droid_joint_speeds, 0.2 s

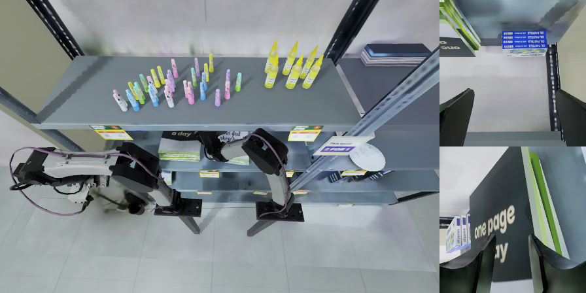R joints 54 118 61 34 34 72, 374 165 96, 90 29 -31, -10 -56 -82, 35. L joints 92 91 88 -86 29 -90, 106 510 238, 49 3 -87, -3 100 2, 87. Camera -194 42 859, 53 1 -85, 4 -100 1

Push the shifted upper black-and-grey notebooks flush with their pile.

[-0.05, -0.08, -0.09, -0.01, -0.02, -0.02, 0.58, 0.00, 0.00, 0.00, 0.00, 0.00, 0.00, 0.00]
